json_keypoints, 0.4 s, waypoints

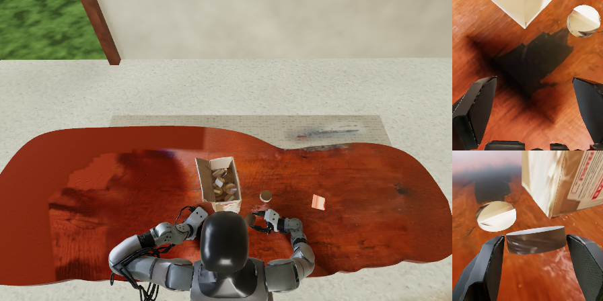R 265 -96 32, 25 93 -26, 97 -26 0, 50. L 213 111 95, 43 -38 -82, -66 -75 0, 66. Camera -127 -7 1117, 57 2 -82, 2 -100 -2
{"right": {"points": [235.0, -207.7, 63.6, 231.0, -86.8, 32.1, 298.5, -104.7, 32.0]}, "left": {"points": [161.3, 156.6, 193.0, 184.4, 78.6, 95.0, 241.3, 142.6, 94.9]}}

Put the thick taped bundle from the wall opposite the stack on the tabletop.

{"right": {"points": [234.4, -206.9, 63.5, 234.0, -87.0, 32.2, 293.8, -102.8, 31.8]}, "left": {"points": [161.1, 156.6, 193.0, 184.2, 78.3, 95.0, 241.5, 142.8, 95.0]}}
